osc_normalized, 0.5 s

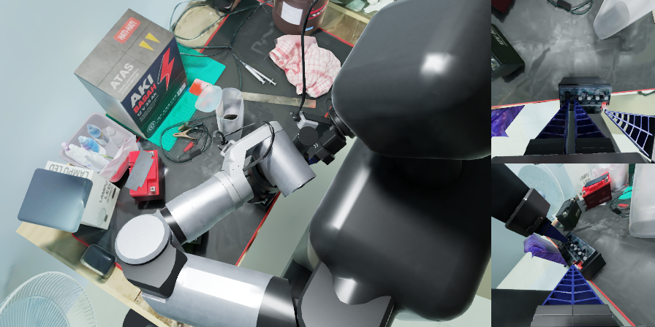R 168 -54 95, 37 81 -46, 65 -57 -50, 0. L 206 20 101, 14 -2 -99, -11 -99 0, 12. Camera 132 225 1010, 14 -25 -96, -86 -51 1

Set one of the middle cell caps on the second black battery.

[0.000, 0.000, 0.000, 0.000, 0.000, 0.000, 1.00, 0.003, -0.001, -0.051, -0.001, 0.000, -0.009, 0.96]
